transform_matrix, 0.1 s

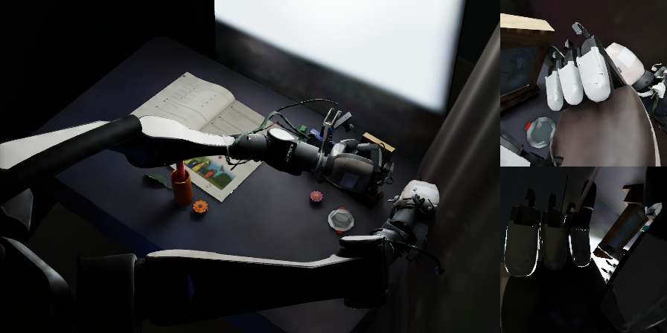R 544 -376 69, 18 36 -92, -98 9 -16, 54, tips 20 109 76, 23 31 83, 9 71 10, 26 66 -2, 39 65 -17. L 616 -230 140, 74 -8 -67, -8 -100 3, 76, tips 35 -115 79, 31 -11 84, 25 -66 19, 40 -65 2, 52 -63 -12. Camera -208 -462 1119, 51 36 -79, 58 -82 0
right matrix: -0.019 -0.983 0.185 0.544 -0.930 0.085 0.358 -0.376 -0.368 -0.165 -0.915 0.069; gripper: 0.054; thumb: 0.020 0.109 0.076; index: 0.023 0.031 0.083; middle: 0.009 0.071 0.010; ring: 0.026 0.066 -0.002; little: 0.039 0.065 -0.017
left matrix: 0.665 -0.080 0.743 0.616 -0.032 -0.996 -0.078 -0.230 0.746 0.028 -0.665 0.140; gripper: 0.076; thumb: 0.035 -0.115 0.079; index: 0.031 -0.011 0.084; middle: 0.025 -0.066 0.019; ring: 0.040 -0.065 0.002; little: 0.052 -0.063 -0.012

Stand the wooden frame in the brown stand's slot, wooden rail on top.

right matrix: -0.019 -0.983 0.185 0.544 -0.930 0.085 0.359 -0.375 -0.368 -0.165 -0.915 0.069; gripper: 0.060; thumb: 0.020 0.108 0.076
left matrix: 0.672 -0.078 0.737 0.613 -0.038 -0.997 -0.071 -0.230 0.740 0.020 -0.673 0.130; gripper: 0.031
